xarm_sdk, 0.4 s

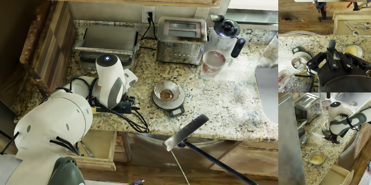R 420 -68 137, -1 -7 -100, 2 100 -7, 27. Camera -30 -193 1040, 51 5 -86, 8 -100 -1
arm.set_servo_cartesian([420.0, -68.0, 137.0, -176.3, -0.5, 178.6])
arm.set_gripper_position(265)

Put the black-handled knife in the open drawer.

arm.set_servo_cartesian([369.4, -10.8, 122.4, -177.8, -0.6, 207.9])
arm.set_gripper_position(0)
